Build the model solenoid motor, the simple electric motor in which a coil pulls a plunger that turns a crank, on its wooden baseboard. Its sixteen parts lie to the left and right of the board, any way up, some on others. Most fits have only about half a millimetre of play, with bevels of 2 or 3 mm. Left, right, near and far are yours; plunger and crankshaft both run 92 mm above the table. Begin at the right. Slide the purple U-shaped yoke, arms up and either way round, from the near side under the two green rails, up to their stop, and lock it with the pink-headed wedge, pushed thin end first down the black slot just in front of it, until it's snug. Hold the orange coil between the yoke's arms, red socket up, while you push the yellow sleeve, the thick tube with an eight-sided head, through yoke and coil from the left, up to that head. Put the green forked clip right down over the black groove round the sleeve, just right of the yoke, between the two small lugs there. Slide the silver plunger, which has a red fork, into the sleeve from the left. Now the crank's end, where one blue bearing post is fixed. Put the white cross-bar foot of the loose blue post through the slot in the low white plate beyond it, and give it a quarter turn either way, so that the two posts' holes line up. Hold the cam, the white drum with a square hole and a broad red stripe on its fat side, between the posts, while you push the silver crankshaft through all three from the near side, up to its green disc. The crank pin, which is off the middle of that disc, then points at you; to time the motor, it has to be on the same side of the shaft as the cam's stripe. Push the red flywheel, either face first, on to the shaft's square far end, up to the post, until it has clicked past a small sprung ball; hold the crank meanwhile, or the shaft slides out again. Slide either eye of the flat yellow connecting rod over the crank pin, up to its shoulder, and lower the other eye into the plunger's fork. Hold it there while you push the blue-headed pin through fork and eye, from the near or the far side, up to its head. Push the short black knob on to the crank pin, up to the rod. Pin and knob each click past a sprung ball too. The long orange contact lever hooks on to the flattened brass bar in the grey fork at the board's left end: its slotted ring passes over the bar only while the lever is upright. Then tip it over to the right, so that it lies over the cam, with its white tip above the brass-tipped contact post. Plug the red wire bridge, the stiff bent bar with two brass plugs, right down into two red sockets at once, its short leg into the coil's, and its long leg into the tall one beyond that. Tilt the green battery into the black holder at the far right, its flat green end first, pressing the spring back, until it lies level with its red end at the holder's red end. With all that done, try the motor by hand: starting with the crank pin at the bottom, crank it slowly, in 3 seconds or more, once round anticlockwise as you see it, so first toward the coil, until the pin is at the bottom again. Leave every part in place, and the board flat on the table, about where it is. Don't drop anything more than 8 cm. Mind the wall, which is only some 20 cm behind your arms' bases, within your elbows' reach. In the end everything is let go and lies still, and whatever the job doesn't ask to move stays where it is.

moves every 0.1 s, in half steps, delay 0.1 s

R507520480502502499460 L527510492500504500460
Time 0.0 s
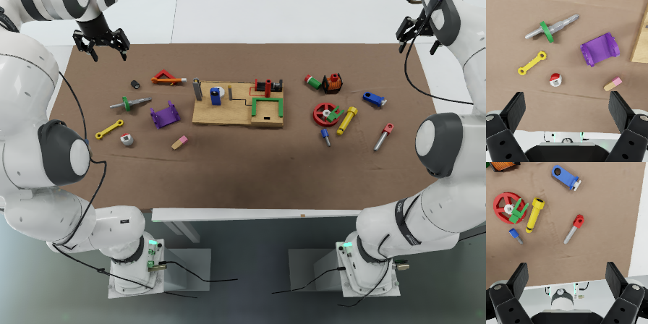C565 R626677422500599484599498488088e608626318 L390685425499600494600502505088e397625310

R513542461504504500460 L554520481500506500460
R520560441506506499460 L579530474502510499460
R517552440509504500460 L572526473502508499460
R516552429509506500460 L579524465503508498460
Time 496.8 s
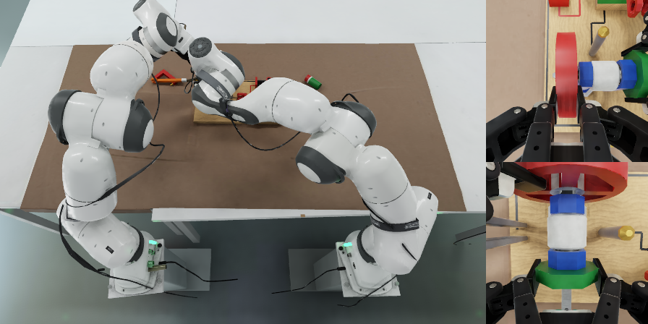C565 R467744435501597525600500498061e552659337 L462733456549587499498500400021e419642342

R506512510 L500498479497502499490
R506512510 L503500480
R506512510 L504500475495504498490
R506512510 L506502469492504498490
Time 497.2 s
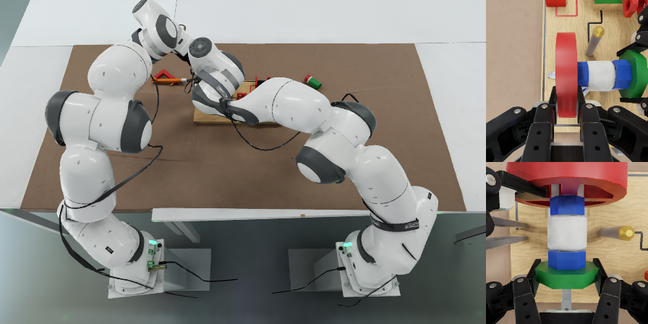C565 R467744435501597525600500498061e552659337 L462733455549587500498501400021e419641340

R506512510 L500500500500500500490
R506512510
R506512510
R506512510
R505508513503500498490 L501500493497500499490
R505504518 L502502487495502498490
R504504519 L502502483495502498490
R504500523506500499490 L502502478492502498490
R503496526506500499490 L502504471489504497490
R504496528507500501490 L503504469489504497490
R504496528507500501490 L503504469489504497490
R504496528507500501490 L503504469489504497490
R504496528507500501490 L503504469489504497490
R504496528507500501490 L503504469489504497490
R504496528507500501490 L503504469489504497490
R504496528507500501490 L503504469489504497490
R504496528507500501490 L503504469489504497490
R504496528507500501490 L503504469489504497490
R503496521 L502502474491502496490
R503498517504500500490 L501502481492502498490
R501498511 L501502486495502498490
R501500506502500499490 L501500493497500499490
R500500500 L500500500500500500490
hold
R500500500500500500516 L500500500500500500518
R500500500500500500516 L500500500500500500518
R500500500500500500516 L500500500500500500518
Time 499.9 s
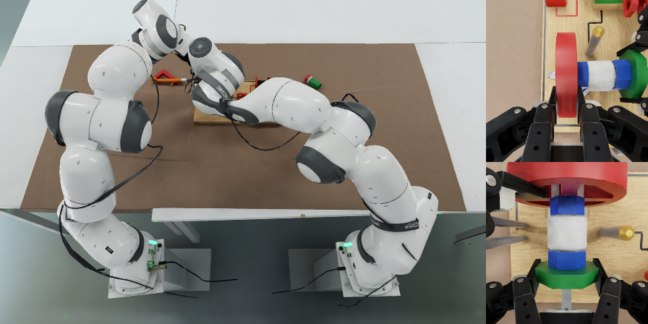C565 R467744435501597525600500498064e552659337 L462733455549587500498501400025e419641340

R500500500500500500510 L500500500500500500510
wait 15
L488480500
L478460501
L461440499496492500500
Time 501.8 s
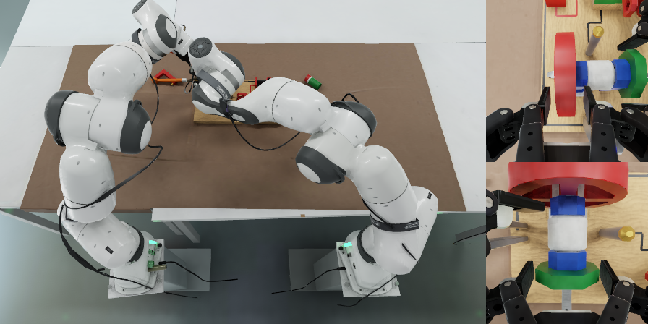C565 R467744436500597526600500499077e552659337 L461732455549587500498501400039e418641340

L448424497491486500500
L445434496483472503500
L448450497475460505500
L451468498472454507500
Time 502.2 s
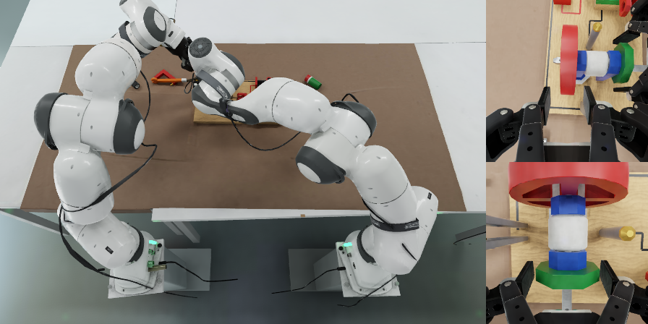C565 R467744436500597526600500499077e552659337 L454724455549587502506498400039e415638338

L455480498472452507500
L455484498472450507500
L454482496472450507500
L454480491472450507500
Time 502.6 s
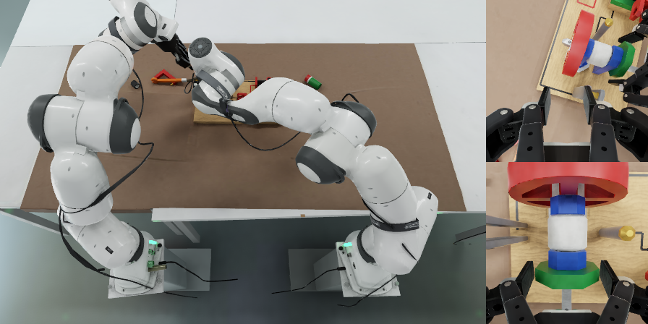C565 R467744435501597526600500499077e552659337 L446722456546589502530487406039e413637336

L452480488472450507500
L451480486472448507500
L451482482472448507500
L450486480473448506500
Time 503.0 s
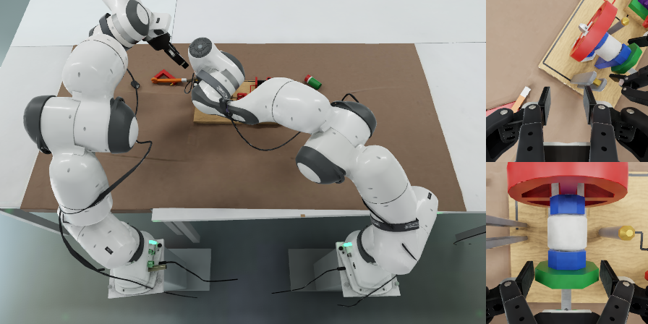C565 R467744435501597525600500498077e552659337 L438720455543590502553477418039e412636336

L450488475472448504500
L450490473472448504500
L448490469473448506500
L450490468475448505500e472482474
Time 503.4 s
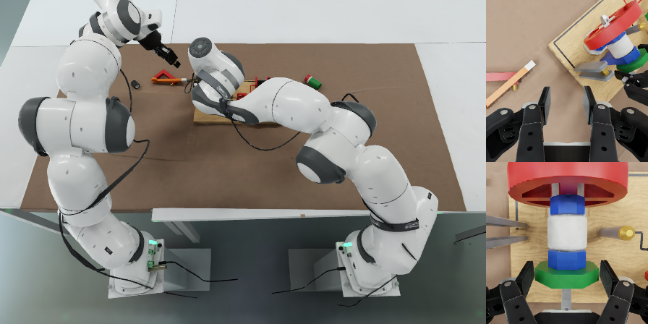C565 R467744435501597525600500498077e552659337 L430719454540592502572470438039e411635334

L451490465475448505500e471480473
R502476495 L451490465477446504500
R500454488 L448490467477446504500
R512430480 L448492472480448504500
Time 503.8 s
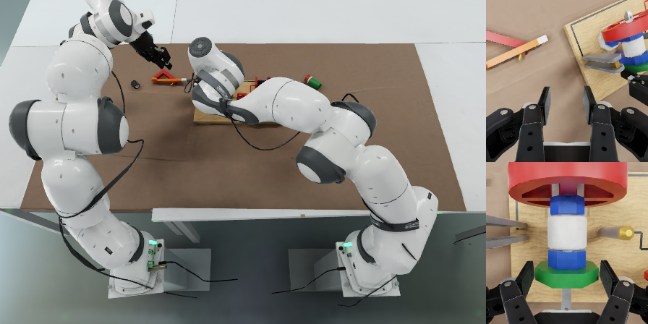C565 R467743435501597525600500498077e552658337 L422719450537593501586466462039e408633332

R524416473 L450494473481452504500
R529422470 L461494478486460503500
R551438465501498497467 L466494480489462504500
R572456460501498497467 L469494481489464504500
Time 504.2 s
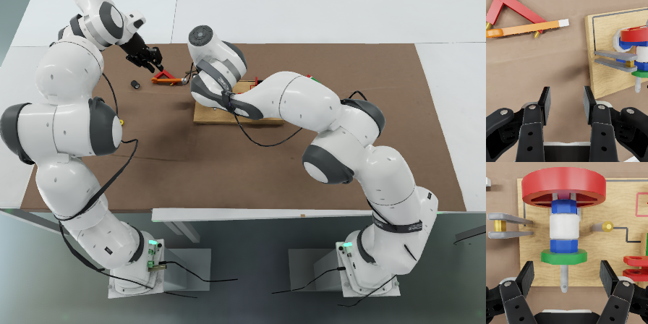C565 R468731433499597525600501498076e556653335 L414720447535594500593465485039e406632330

R591466458503498496469 L470494480489464504500
R580478467503498496486 L479492482490472503500
R584482467503496496500 L479492482492470502500
R590486468503492496500 L476494481491468505500
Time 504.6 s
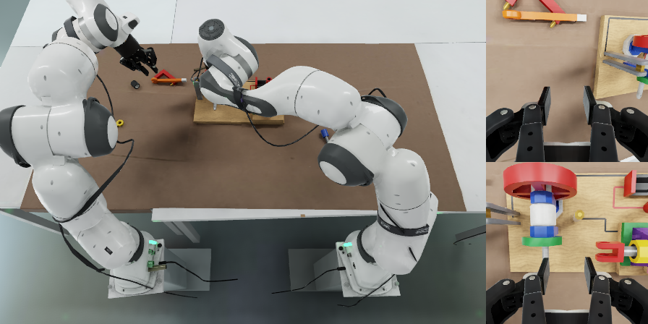C565 R478725428500597523600501498044e563644330 L409720445533594500594467501039e404631328

R599488468503492498500 L473494481491466505500
R584492474505492497500 L480492484493472504500
R587494472503492498500 L479492482492472502500
R591496470503490498500 L476492481493468504500
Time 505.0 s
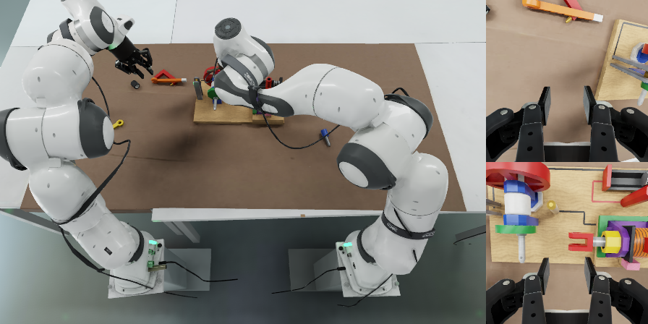C565 R489722425500598522600500501044e571637325 L405721443532595500594469515039e403630327

R600498470502488499500 L473494481491466505500
R585498476503490501500 L481492483493472504500
R589500475503492501500 L480492481492470502500
R591502474503490501500 L479492482493468504500
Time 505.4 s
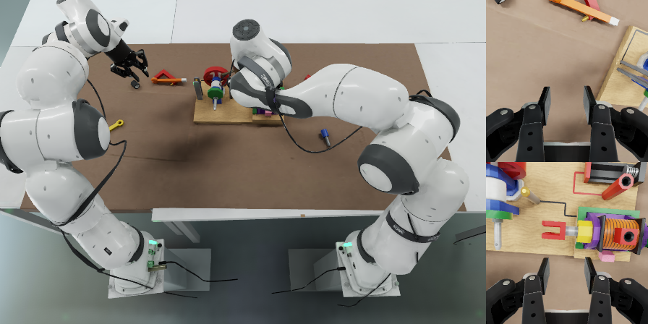C565 R500721421500598520600499505044e579631321 L401722441530595500591472529039e401629325

R600506474503490501500 L473494481493464504500
R584506478504492500500 L480492484495472503500
R588506476503492501500 L481492483495472503500
R591508474503490501500 L479492482493470504500
